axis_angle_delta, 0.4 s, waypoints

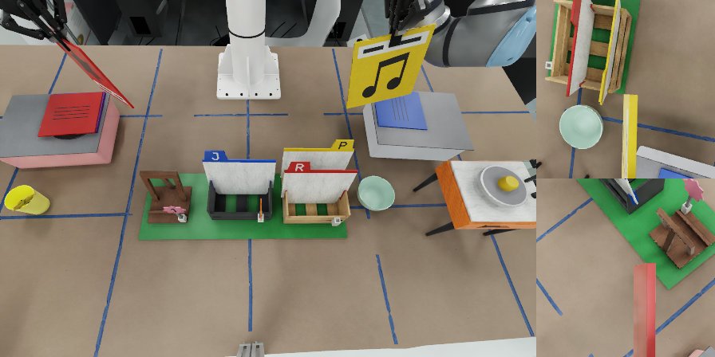R 330 -392 411, 7 21 -98, 77 -64 -8, 6. L 379 317 460, 19 17 -97, -97 -10 -21, 6. Camera 853 14 801, -42 6 -91, 5 100 4

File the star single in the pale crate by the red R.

right position: 2.6 7.9 0.8; rotation: 0.89 -0.18 0.42 32.3; gripper: 0.0
left position: 5.3 -4.5 1.4; rotation: -0.60 0.50 -0.63 14.0; gripper: 0.0
